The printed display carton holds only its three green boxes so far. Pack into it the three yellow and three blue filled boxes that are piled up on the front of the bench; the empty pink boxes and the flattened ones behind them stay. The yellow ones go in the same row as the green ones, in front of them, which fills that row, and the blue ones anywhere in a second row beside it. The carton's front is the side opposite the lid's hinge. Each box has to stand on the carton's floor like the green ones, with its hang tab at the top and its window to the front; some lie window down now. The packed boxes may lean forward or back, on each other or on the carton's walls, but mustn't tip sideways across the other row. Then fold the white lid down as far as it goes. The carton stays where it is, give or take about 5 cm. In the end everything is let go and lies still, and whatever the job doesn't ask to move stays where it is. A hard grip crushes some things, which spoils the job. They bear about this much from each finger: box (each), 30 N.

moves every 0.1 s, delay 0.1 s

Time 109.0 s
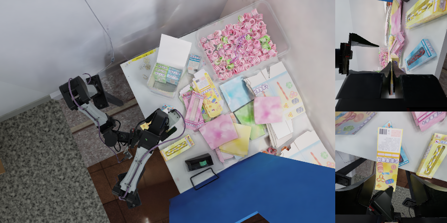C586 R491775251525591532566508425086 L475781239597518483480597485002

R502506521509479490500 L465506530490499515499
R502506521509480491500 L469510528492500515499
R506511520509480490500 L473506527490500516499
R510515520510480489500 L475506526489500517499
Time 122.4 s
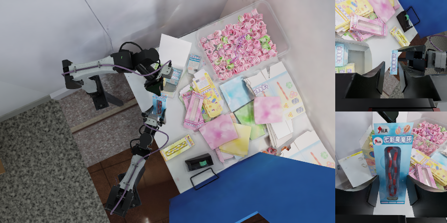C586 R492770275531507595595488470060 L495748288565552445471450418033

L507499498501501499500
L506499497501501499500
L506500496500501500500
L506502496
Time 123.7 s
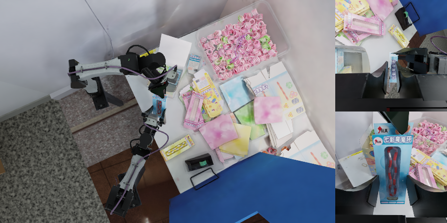C586 R491770275531507595595488470060 L498751285561554442470448420018

L502497502501499499490
L502497502501499499494
L501497501
L501497501
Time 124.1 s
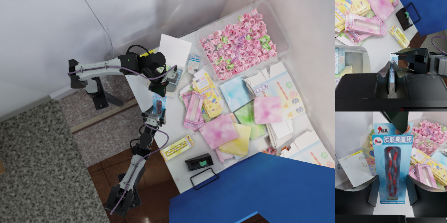C586 R491771275531508595595488470060 L498751285562554443470449419006

L501498500
hold
hold
hold
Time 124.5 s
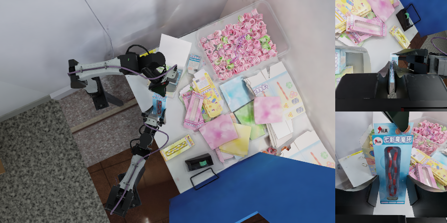C586 R491771275531508595595488470060 L498751286562554443470450419006

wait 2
L500500500499500500493
L500500500499500500493
L499500498
L499499498
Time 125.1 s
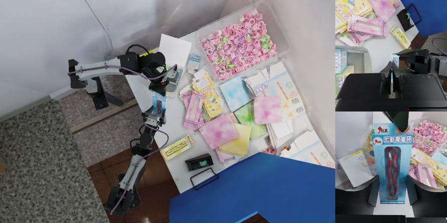C586 R491770275531508595595488470060 L499751286563555444471450418002

L499500498
L499500498
L499500498
L499500498
L499500498
L499500498
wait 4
L498500499
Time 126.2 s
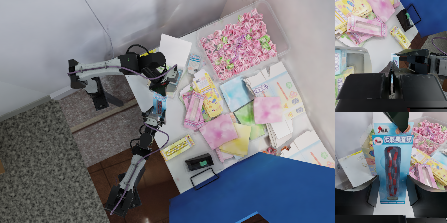C586 R492770275531508595595488470060 L499751286563554444470450419001

L498500499
L498500499
L498500499
R500499501500500499527 L498500499
R500499501501500499527 L498500499
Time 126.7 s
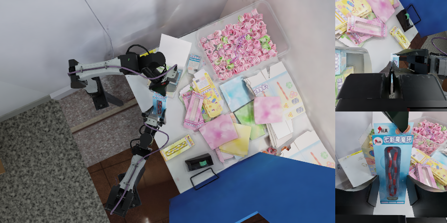C586 R492771275531508595595488470063 L499751286563554443470450419001

R500499501501500500520
R499499501 L500501503503499500499
L501503505504499499499
L501503505504499499499
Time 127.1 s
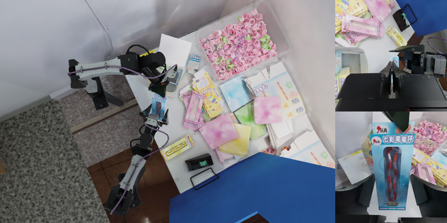C586 R492771275531508595595488470086 L498750284561552440469446422001

L501503505504499499499
R497496486 L501503505504499500499
R494493472 L501502504504499500499
R494492469 L500501503503499500499
R494488463501503501500
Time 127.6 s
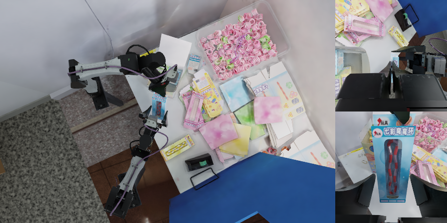C586 R490773271531510595595488470086 L498751285562553442470448420001

R496491460499506503500
R497502458496508505500
R499507461493511509500 L492488508505498497499
R501511465491513512500 L485478517509495495499
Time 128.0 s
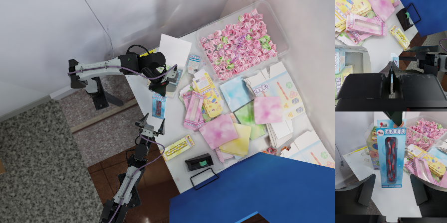C586 R487768261533508594594490468086 L498751286562555444471449419002

R501513470490512512500 L483474520510494494499
R508514468489513512500 L482463521510494491499
R514515466489514512500 L483459523509493490499
R519512464490515512500 L484460525509492491499
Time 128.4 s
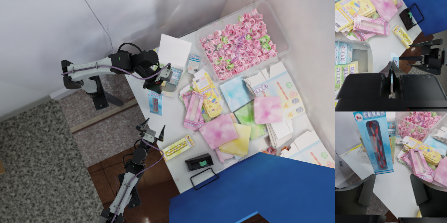C586 R488769254541516590591496459086 L493744289567556450471458414002

R522510462490515512500 L484459525509492491499
R523509461490515512500 L485458524508493491499
R521507463491514511500 L486460524508493491499
R518508465491512512500 L486460524508492490499
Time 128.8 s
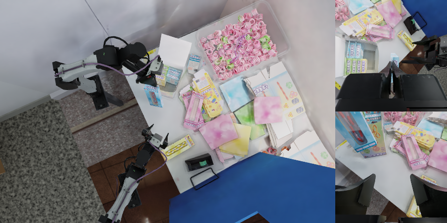C586 R494773245550529582585501448086 L489731295575552459472469409002

R516509466492510512500 L486460524509492490499
R514509468492509513500 L486459524509492490499
R515513467491509514500 L489459525511492489499
R517515467490509515500 L490463525512492488499
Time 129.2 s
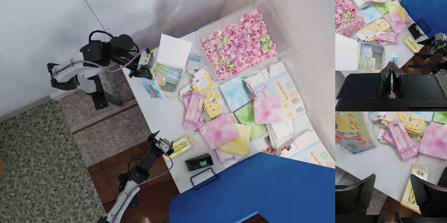C586 R500776237555539573579504439086 L485720300581548467475478406002

R514515471491508513500 L493471522511492490499
R515519470489509515500 L500478520514492489499
R515525469488510517500 L508481518518492487499
R511521474490509515500 L510485515515494488499
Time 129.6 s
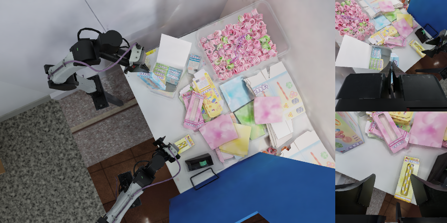C586 R507779228558550564571506430086 L483712305587543477479490403002

R511521473489511514500 L516496510511496491499
R510520474488511513500 L520505507507498495499
R511517475489511512500 L521508504505498497499
R510519475488513512500 L517502505503498496499
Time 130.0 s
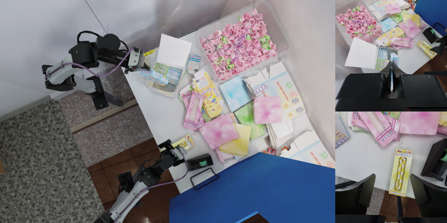C586 R514785221558563552562507422086 L484713307590542484482502402002

R506519476488514512500 L515496506503498495499
R506518478488514512500 L513495507502498495499
R502517482490511510500 L512495506502499495499
R499515486491507508500 L512495505501499495499
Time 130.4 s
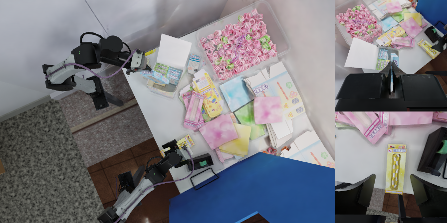C586 R517789218556572541554506416086 L485714307590542485482504402002

R496514489493504507500 L511495505501499496499
R495513492494503506500 L510495505501499496499
R495511493494502506500 L508496504501499497499
R495511495494502506500 L506498503
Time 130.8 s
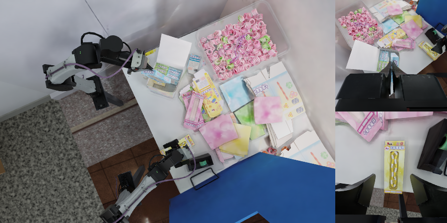C586 R517793217554576537551505414086 L486712307591539485482505402002

R496509494495502506500 L504502502
R496507493496502505500 L503504502
R495505493496502504500 L502504501
R495504493496502504500 L501503500
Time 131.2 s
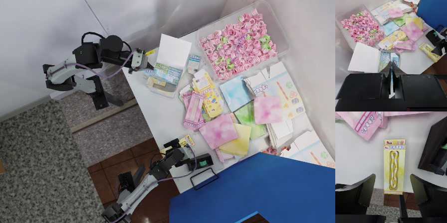C586 R517795217552577535551505414086 L487712308592538486482506402002

R495504493496502504500
R495503493496502504500
R496503493497502503500
R497503494497501502500
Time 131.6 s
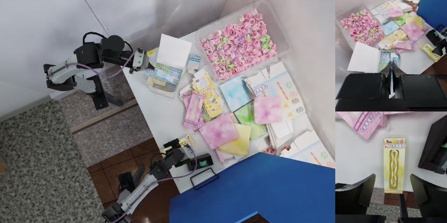C586 R517795217551579534550505414086 L488712308591538486482506402002

R498503495
R500501497
hold
hold
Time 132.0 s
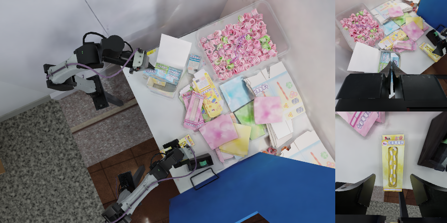C586 R516796216550581532550504413086 L488712308591538486482506402002

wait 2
L504513498499501504499
L510526496498502508499
L515538494497502512499
L519546493497503514499
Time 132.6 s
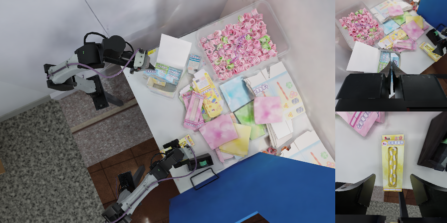C586 R516795216550581532550503413086 L489715308590541485482505402002

L518547491497503514499
L516545492497503514499
L516537487499509514499
L517533483500515514499
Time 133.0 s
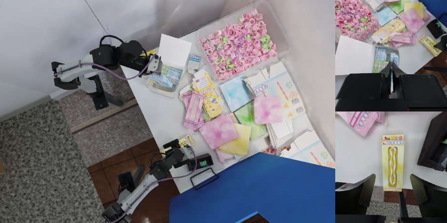C586 R516795216550581532550503413086 L495728306583552482479500402002

L511522484500514511499
L508514483501514509499
L504508484501513507499
L506507484501513506499
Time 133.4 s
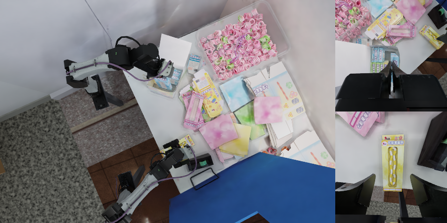C586 R516795216550581532550503413086 L500737304575562476471498404002

L505512486500512507499
L501512488499510507499
L500508490499508506499
L500504491499507504499
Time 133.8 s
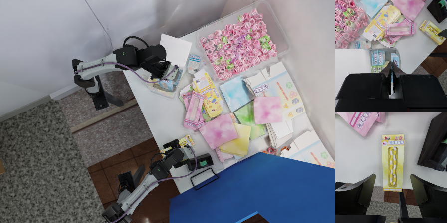C586 R516795216550581532550503413086 L504739303570566472463500407002

L502503492500506503499
L503505492500506503499
L504506493500505504499
L503506493499504504499
